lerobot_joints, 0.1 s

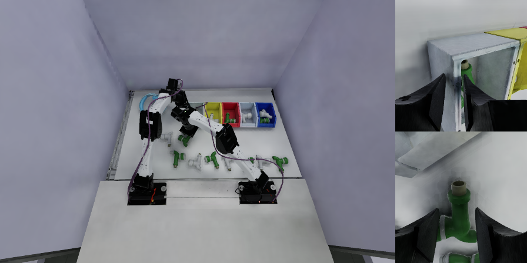R joints 50 150 142 -77 16 82, 339 83 35, 26 -12 -96, -52 -85 -4, 45. L joints -14 140 125 -38 23 -28, 550 93 79, 45 -49 -75, -2 -84 54, 22. Camera -197 32 965, 52 -1 -86, -1 -100 0
{"right_j1.pos": 49.9, "right_j2.pos": 150.0, "right_j3.pos": 141.5, "right_j4.pos": -76.9, "right_j5.pos": 16.0, "right_j6.pos": 81.5, "right_grip.pos": 47, "left_j1.pos": -13.6, "left_j2.pos": 140.5, "left_j3.pos": 124.7, "left_j4.pos": -37.6, "left_j5.pos": 22.5, "left_j6.pos": -27.5, "left_grip.pos": 23}

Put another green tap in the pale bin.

{"right_j1.pos": 49.9, "right_j2.pos": 152.3, "right_j3.pos": 141.7, "right_j4.pos": -76.6, "right_j5.pos": 16.4, "right_j6.pos": 80.5, "right_grip.pos": 48, "left_j1.pos": -13.4, "left_j2.pos": 140.6, "left_j3.pos": 124.6, "left_j4.pos": -37.6, "left_j5.pos": 22.4, "left_j6.pos": -27.0, "left_grip.pos": 3}
